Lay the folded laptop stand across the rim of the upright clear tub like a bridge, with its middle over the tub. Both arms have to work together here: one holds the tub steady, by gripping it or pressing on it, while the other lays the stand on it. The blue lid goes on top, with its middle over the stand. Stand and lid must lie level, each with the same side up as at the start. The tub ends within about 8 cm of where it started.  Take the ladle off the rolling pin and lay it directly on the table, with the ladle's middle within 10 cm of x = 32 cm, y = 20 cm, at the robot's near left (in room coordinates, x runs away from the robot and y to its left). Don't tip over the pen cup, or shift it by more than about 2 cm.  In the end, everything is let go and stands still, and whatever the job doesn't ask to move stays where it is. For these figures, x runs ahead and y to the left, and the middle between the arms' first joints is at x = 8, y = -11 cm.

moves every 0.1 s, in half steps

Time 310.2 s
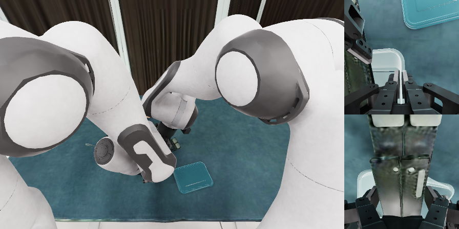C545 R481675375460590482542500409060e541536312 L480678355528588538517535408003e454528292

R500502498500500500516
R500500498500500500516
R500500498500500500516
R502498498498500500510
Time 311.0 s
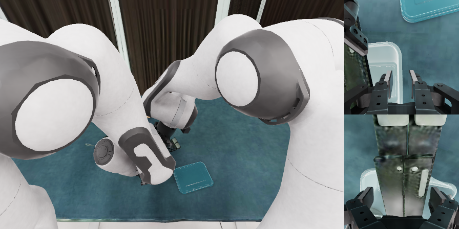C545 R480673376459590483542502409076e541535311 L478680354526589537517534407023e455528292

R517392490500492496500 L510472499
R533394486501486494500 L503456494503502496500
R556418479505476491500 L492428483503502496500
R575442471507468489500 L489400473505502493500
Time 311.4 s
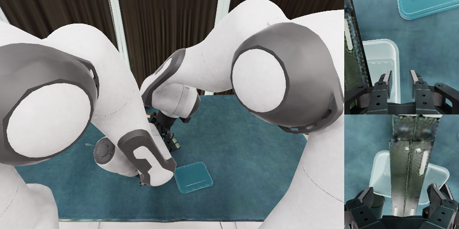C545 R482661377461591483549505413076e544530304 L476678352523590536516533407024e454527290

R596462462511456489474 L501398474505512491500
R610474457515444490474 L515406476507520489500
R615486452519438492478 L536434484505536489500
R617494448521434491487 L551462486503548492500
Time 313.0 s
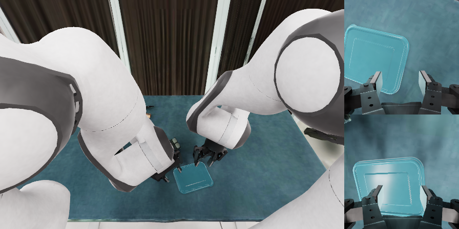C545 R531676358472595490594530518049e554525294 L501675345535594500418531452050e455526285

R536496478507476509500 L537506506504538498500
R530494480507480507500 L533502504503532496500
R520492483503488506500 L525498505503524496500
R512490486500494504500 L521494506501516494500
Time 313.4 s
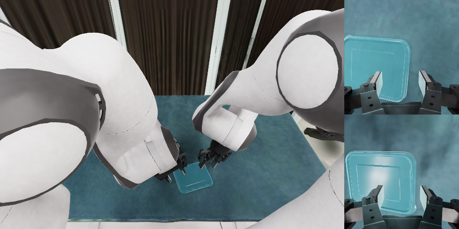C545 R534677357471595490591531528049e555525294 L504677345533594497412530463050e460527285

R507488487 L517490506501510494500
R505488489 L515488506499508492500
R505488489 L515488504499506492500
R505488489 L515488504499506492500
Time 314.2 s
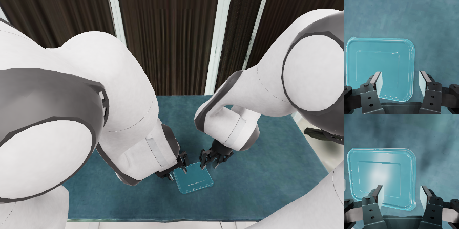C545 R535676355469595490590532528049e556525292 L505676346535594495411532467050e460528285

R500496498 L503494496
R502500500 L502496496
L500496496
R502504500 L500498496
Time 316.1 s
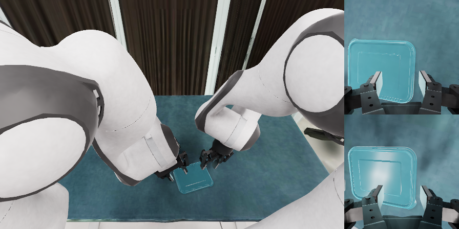C545 R535676355469595489590533529049e556525291 L506676345536593495412532466050e459527285

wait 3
R496508500 L505508505
R492518499 L509518507
R488530499502502500500 L511530509500502500500
R486538500 L511542511
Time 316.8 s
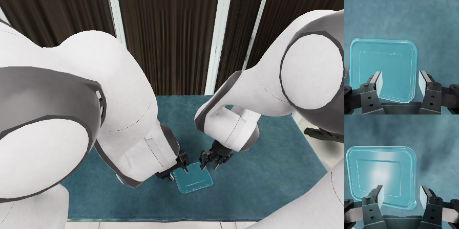C545 R535677355469594489591533527049e555525293 L506676345538593496412534466050e460528285

R486540500 L511548509
R490538501 L507550507498504504500
R492530503 L505544507498504504500
R495524505 L505538505
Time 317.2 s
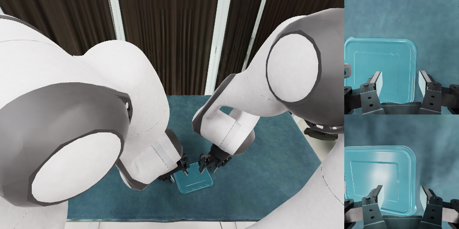C545 R534682354469594489591533526049e554527298 L507680346537593497412534467050e466530286

R495518507 L505532505
R497516506 L504528503
R497514504 L504526503
R497512504 L504524502
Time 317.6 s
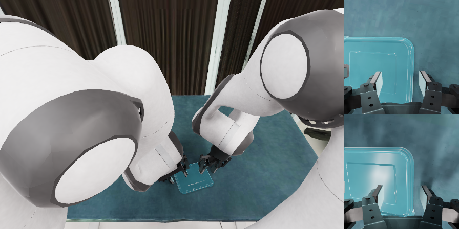C545 R535684355469594489591533526049e554528301 L506682346536593497411533468050e469531287

R496510502 L504522503
R496506502 L504518503
R496504502 L506516503
R494504503 L506514501
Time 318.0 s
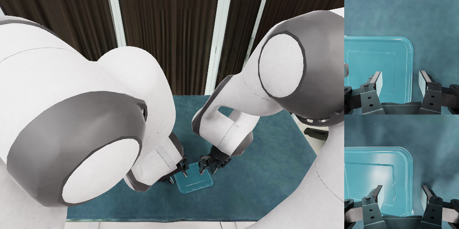C545 R535685355469594489591533526049e553528302 L506683346536593497411533468050e470532287

R494502503 L506514501
R496502502 L504514502
L502512502
L502508502
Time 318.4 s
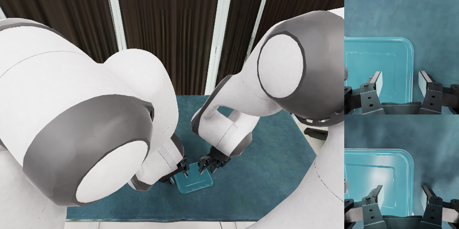C545 R534685355469595490590532528049e553528302 L507684346536593495411533468050e471533288

R500500500 L500500500
hold
hold
hold
R500500500500500500477 L500500500500500500476
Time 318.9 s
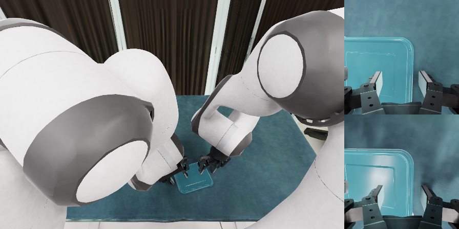C545 R534685355469595490590532528048e553528302 L507684346536593495411533468048e471533288

R498500498500500500477 L502500500500500500476
R498500498500500500480 L502500500500500500480
R500494496500500500490 L504500500500500500489
R495494495 L506498501
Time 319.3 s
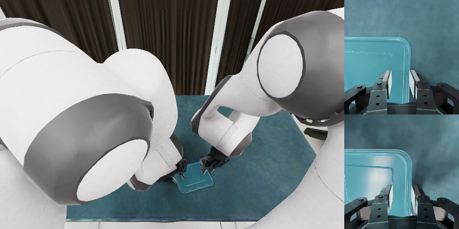C545 R535685356470595491591531528026e553528302 L506685346536593495411533467026e471533288

R495494493 L508498501
R495494493 L508498501
R495494493 L508498501
R495494493 L508498501
R495494493 L508498501
R495494493 L508498501
R495494493 L508498501
R476494489 L519498504
R475494489 L521498504
R475494489 L521498506
R475494489 L523498505
R476488489 L523490505
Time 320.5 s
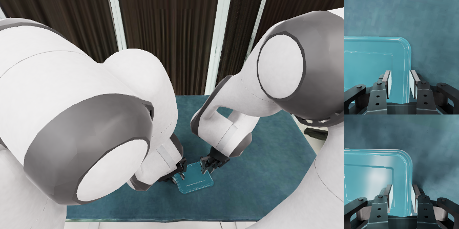C545 R535685356470595491591531529026e553528302 L506685346536593495411533467026e471533288

R476482489 L523484505
R476470489 L523470505
R476460489 L523456505
R478448486 L523440503
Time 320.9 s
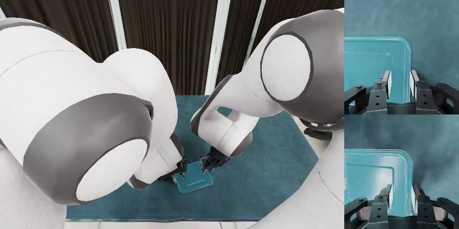C545 R534683356471595492591530529026e553527299 L506684346534594494410531468026e470532288

R480440486495500505500 L525424505
R482438484495502505500 L526414501503498494500
R483440480495500505500 L528410497503496492500
R485450478493500505500 L527418493503496492500
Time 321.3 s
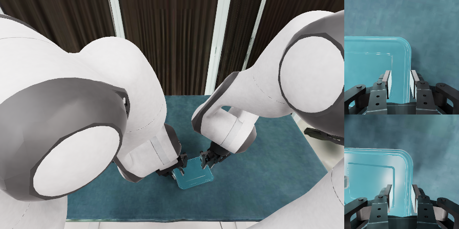C545 R534676357470595494591530529026e555525292 L505678348533594494410529469026e464529287

R487458475492500503500 L529426490503496492500
R487472477492500503500 L529440490503496492500
R489482477492500503500 L529450492503496492500
R489490479490500503500 L530458494503498492500
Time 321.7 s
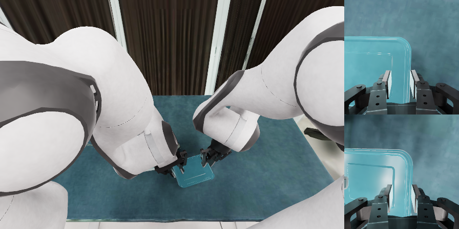C545 R534672356470595494591530529026e556523287 L505674347533594494410530468026e458527286

R489494479490500503500 L530462494503498494500
R490494481490500503500 L530464496503498494500
R490494483490500503500 L530464498503498494500
R488494483492500503500 L530466498503496494500
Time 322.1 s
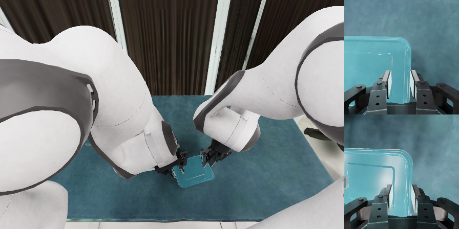C545 R534672356470595494591530529026e556523287 L505674347533594493410530469026e457527286

R488494483492500503500 L530466498503496494500
R488494483492500503500 L530466498503496494500
R488494483492500503500 L530466498503498494500
R488494483492500503500 L530466498503498494500
R488494483492500503500 L530466498503498494500
R481484490492498503500 L523454503503494494500
R473474497492494503500 L515444506503492494500
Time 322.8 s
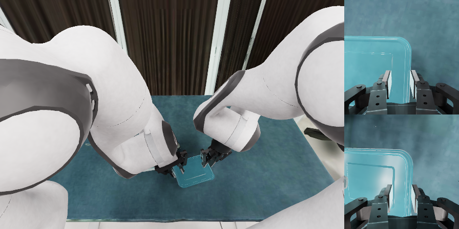C545 R534672356470595494591530529026e556523286 L505674347533594493410529468026e456526286

R453454510492488503500 L498424514505486491500
R434438522492484503500 L483408522505480491500
R417434530492480501500 L466404522505476489500
R407436531492480501500 L458404521504474485500
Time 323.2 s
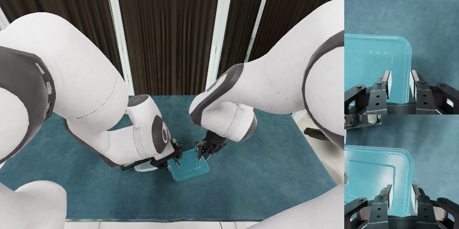C545 R527665361470595491588531536026e556523284 L499667351530595495411526462026e445524285

R416450522492482501500 L466416516504476485500
R412466519492482501500 L461432513506476485500
R409480515490482499500 L459444511507478487500
R417492512490484499500 L469456508507480489500
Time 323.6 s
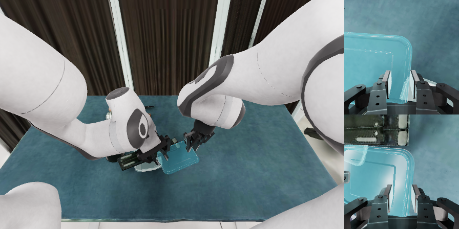C545 R516658365471595490584531544026e555523284 L489662353533594498416528454026e431523282

R409502517490484499500 L463460512507480491500
R406506521490484499500 L460464519507480491500
R414508520490486497500 L468464520507484493500
R411506527488486497500 L463462527507484493500
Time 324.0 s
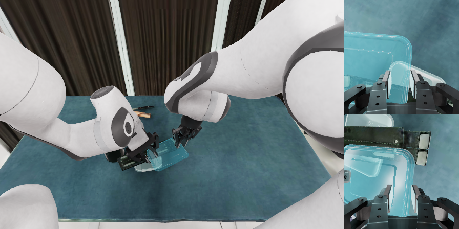C545 R506657369472595488581531550026e552524289 L479661356533594501420529447026e425523279

R407504531488486497500 L461460531507484493500
R417502528488488497500 L469460530507486491500
R421504528490490497500 L473460529507486491500
R428506525490492499500 L481460528505488491500
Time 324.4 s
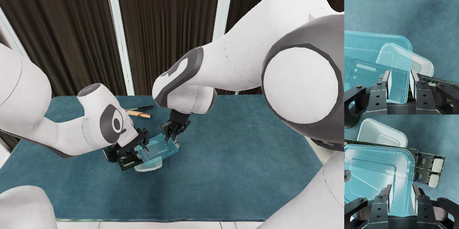C545 R496656375473595486578531555026e549526295 L470660360533594504423529442026e423523277

R434506522490492499500 L485462528505490491500
R449508512490494497500 L499462522505494491500
R457516509490496497500 L505472522505496491500
R462524505490496497500 L511478521505496493500
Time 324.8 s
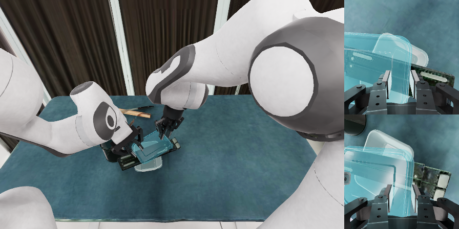C545 R490656378473595484576531557026e547528299 L465659361533594505426529439026e422523276

R466528502490496497500 L513484521505498493500
R468528502492498497500 L515488520505498493500
R474524499492498497500 L520488520505500493500
R477524497492498497500 L524492519505500493500
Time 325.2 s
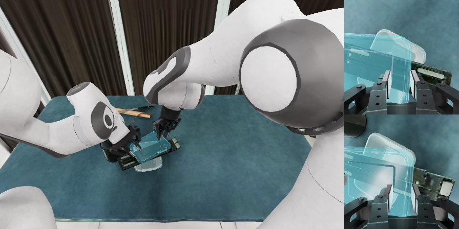C545 R488658380473595483575532558026e546530303 L463660362534594505427530439026e421523277

R481524496494500497500 L527496521505500495500
R481526496494500497500 L529500521507500495500
R481524496494500499500 L527498521508500497500
R481520496 L527494523508498497500e514500512
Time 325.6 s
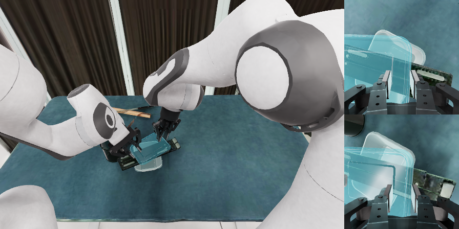C545 R488660379474595482575532558026e545531304 L464662362535594504427530439026e423523279

R484516498 L527488523508498497500e511500507
R484512498 L527484523510498497500
R484510498 L527482523510500499500
R484510498 L527480523510500499500
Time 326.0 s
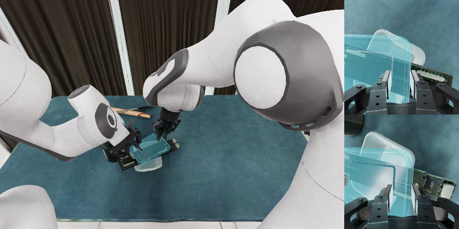C545 R488661380474595481575532557026e545531305 L464663362535594504427530439026e424523280

R486510498 L527480523510498497500
R485510496 L527480523510498497500
R485510496 L527478523510498497500
R485510496 L527478523510498497500
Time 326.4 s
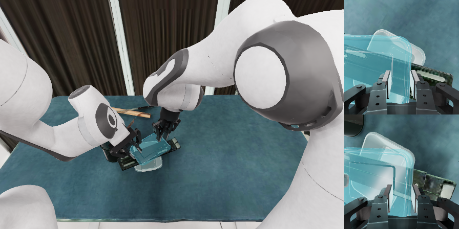C545 R488661380474595482575532558026e545531305 L464663362535594504427530439026e425523280

R485510496 L527478523510498497500
R485510496 L527478523510498497500
R485510496 L527478523510498497500
R484520498 L525486523510498497500
R484528498 L523492523510498497500
R482538500 L523498525510498497500
R482544500 L521502526510500499500
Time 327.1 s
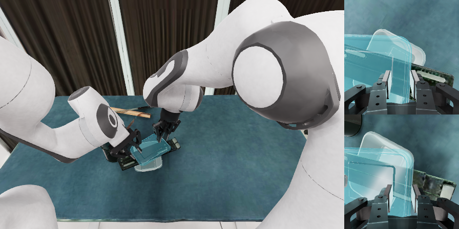C545 R488663380474595481576532557026e545531306 L464664362536593504427531438026e426523281

R480536500 L521498524508500499500
R480534500 L521498524508500499500
R478530501 L521498524508498499500
R478530501 L521498524508498499500
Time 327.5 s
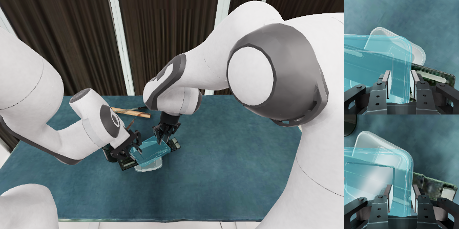C545 R488666380474595481576532557026e544533308 L463666362535593504427530439026e429523284

R478530501 L521500524508498499500
R478528499 L523500523508500499500
R480526498 L523500523508500499500
R480524498 L523498521508500499500
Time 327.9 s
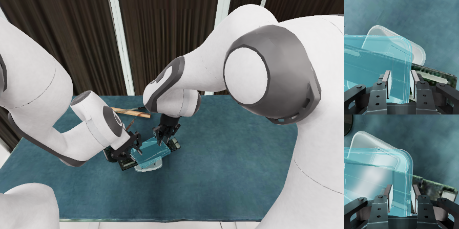C545 R488669380474595481576532556026e543534310 L463668363535593505427531439026e432524286

R477520497 L523494521508500499500
R477516497 L523490521508500499500
R479516496 L522488519506498499500
R479516496 L520486518506498499500
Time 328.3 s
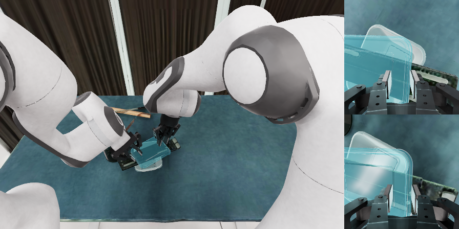C545 R488669381474595481576532556026e543534310 L463669363536593505427531439026e434524287

R479516496 L520486518506500499500
R479516494 L520486518506500499500
R479516494 L520486518506500499500
R479516494 L520486518506500499500
R479516494 L520486518506500499500
R479516494 L520486518506500499500
R479516494 L520486518506500499500
R479516494 L520486518506500499500
R490504503498498500524 L509494509506500499524
R501494512498498500524 L496502502506500499524
R508488517498498500521 L490506497506498499520
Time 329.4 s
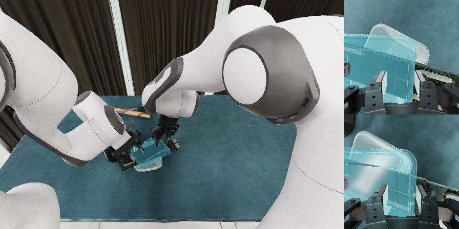C545 R487669380474595481576532557043e543534310 L464668364537593506427533439042e434524287

R519484526498500500511 L480512488504498502512
R523480525 L482494484
R527478525 L484476482
R529468523 L480434480
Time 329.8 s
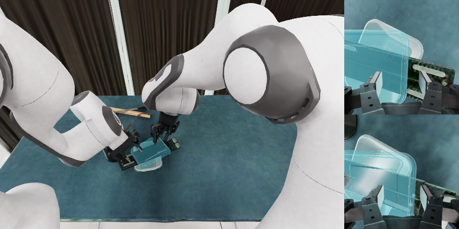C545 R486667381474595481575533557050e544534310 L460668364533594506426530440050e432524285

R531460521 L482394482502494496500
R533448520 L482352498501486492500
R535442522 L483324512499480488500
R541444523500502498500 L481316530497474490486
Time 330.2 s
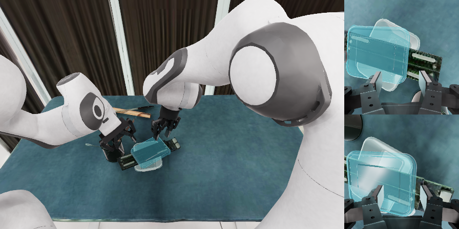C545 R487661383473594481575533557050e545532307 L456651366533594505429529436048e420523271

R545450525500506496500 L481322541495472493486
R549464524498508496500 L483352560492468497490
R551476524498512496500 L487384574488464499500
R555490524498516496500 L492428604482458500500
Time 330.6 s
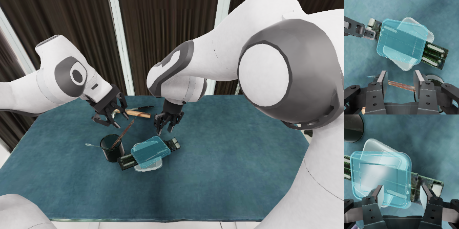C545 R491656385472594482576533555050e547530305 L453628376537593507441529425036e417524264

R557498525498520496500 L495462627476452501500
R559504519498522496500 L504504655473448497500
R556504515498526496500 L508534672471446497500
R552502510500526498500 L511562680471446497500
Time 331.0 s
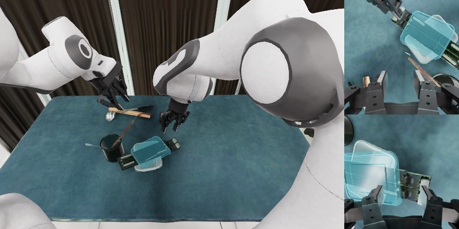C545 R496656387472594482581533549050e548530305 L454625395540591507464523410036e428524280

R545500507500528498500 L512576682471446497500
R545492505502528498500 L511590678475448497500
R547486504502528498500 L511598674477448497500
R553476508504528500500 L508606664479450494500e579608670
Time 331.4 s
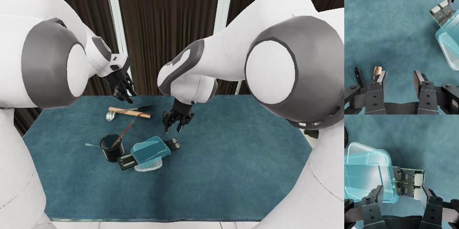C545 R500656386470594484585533540050e549529303 L457637419543590507489513401036e446532306

R559470509504530500500 L505612657481452492500e551618657
R563468509504530500500 L506614648483456490500
R563468509502528500500 L507614642487458490500
R557472507502526498500 L509604630489462489500
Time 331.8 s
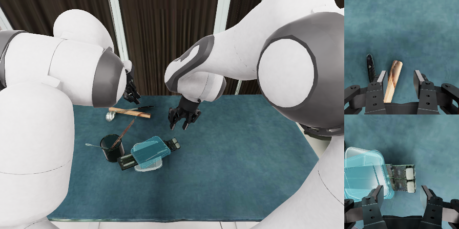C545 R506652387469594488589533531050e551527299 L458656438547588509510505401036e451549327

R553474508502524498500 L512596619491464491500
R545480507502520498500 L511582593493472493500
R541482505502516500500 L509574573496480497500
R539486505502514500500 L506552552498486498500
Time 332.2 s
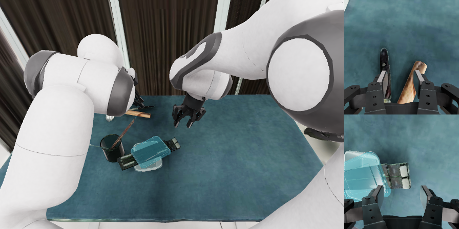C545 R509649388468594491591533525050e553526296 L459672449549586511522500402036e452563338

R537488506500514500500 L505536538500490500500
R533490506500512498500 L501510528502492502500
R527492505500510498500 L501492524502494504500
R523494505500508498500 L501480522502494504500
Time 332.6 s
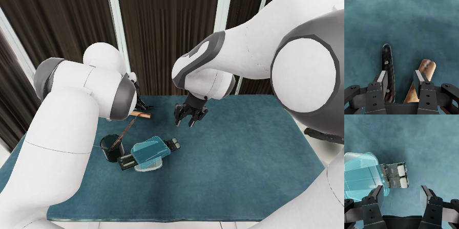C545 R511648388468594492592533523050e553526295 L459678450550586511523498403036e451569341

R523496503500508498500 L500476520504494503500
R523498503500508498500 L498478516502494504500
R523498503500506498500 L498480514502494504500
R521498504 L497482512502496504500
